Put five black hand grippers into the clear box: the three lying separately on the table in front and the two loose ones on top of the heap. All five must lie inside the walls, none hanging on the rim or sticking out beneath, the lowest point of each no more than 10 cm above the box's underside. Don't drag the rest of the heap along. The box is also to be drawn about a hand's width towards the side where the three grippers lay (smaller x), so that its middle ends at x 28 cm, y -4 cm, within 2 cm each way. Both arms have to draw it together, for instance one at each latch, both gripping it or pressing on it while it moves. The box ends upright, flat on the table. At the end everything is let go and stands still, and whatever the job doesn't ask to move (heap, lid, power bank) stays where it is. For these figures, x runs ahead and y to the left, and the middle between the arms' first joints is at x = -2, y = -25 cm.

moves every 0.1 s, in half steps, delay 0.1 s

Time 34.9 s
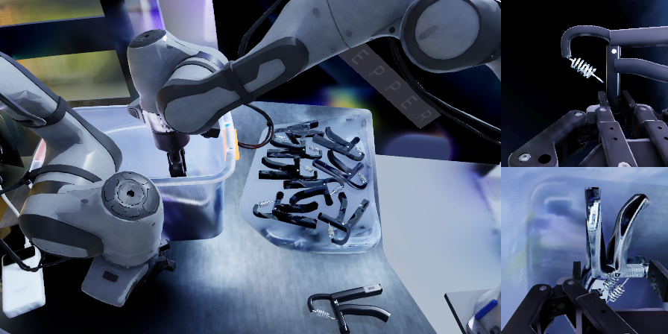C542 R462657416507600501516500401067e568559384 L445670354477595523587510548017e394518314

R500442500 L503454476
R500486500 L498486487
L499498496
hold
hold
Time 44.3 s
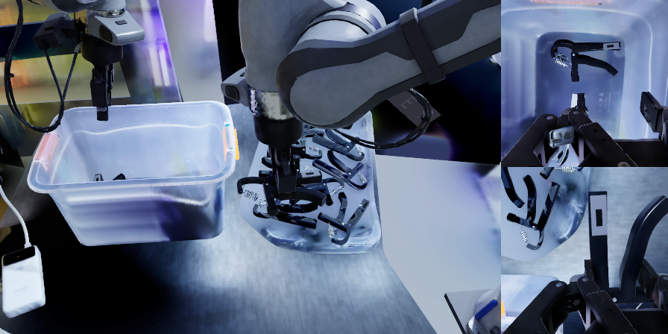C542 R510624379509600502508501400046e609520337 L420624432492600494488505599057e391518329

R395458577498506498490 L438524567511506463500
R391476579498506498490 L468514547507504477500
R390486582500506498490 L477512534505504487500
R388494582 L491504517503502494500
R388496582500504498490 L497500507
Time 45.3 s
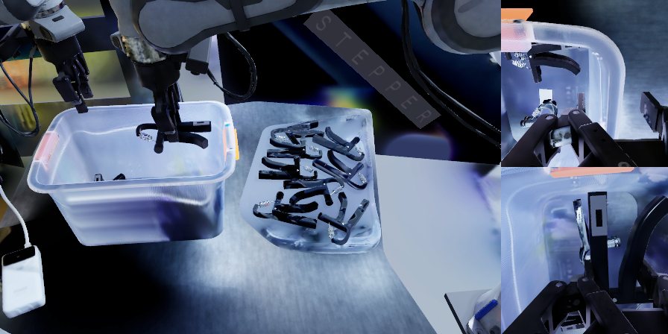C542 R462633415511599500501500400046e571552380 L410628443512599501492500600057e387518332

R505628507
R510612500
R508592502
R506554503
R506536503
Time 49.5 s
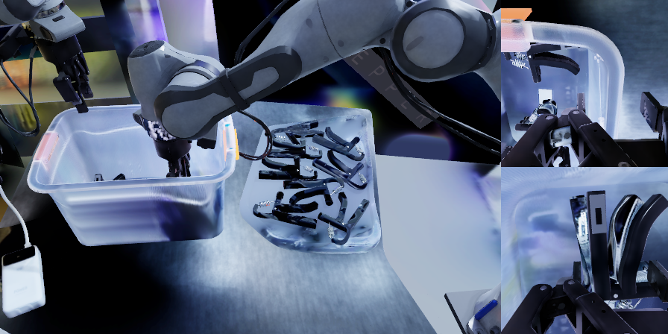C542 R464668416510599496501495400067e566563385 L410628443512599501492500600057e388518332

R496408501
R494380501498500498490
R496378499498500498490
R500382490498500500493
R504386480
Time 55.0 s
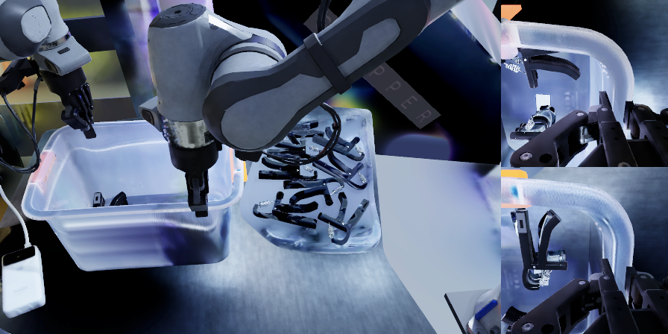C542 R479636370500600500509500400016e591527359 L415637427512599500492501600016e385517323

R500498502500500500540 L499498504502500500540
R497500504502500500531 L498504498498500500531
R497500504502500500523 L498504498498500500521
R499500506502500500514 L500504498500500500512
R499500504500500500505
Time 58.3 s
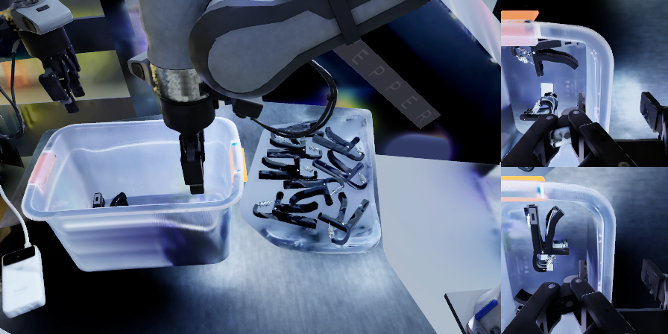C542 R479617370500600500508500400056e595524354 L413618427512599501492500600056e382517314

hold
hold
hold
hold
hold
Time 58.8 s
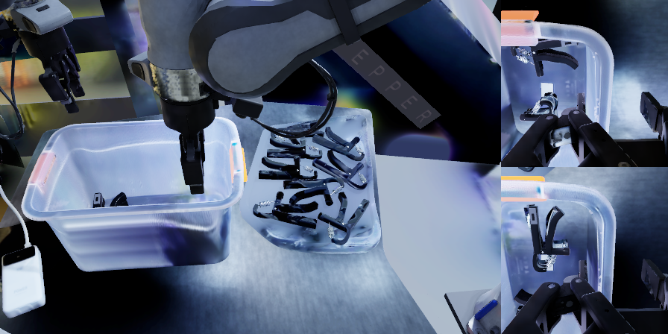C542 R479617370500600500508500400056e595524354 L413618427512599501492500600056e382517314

done
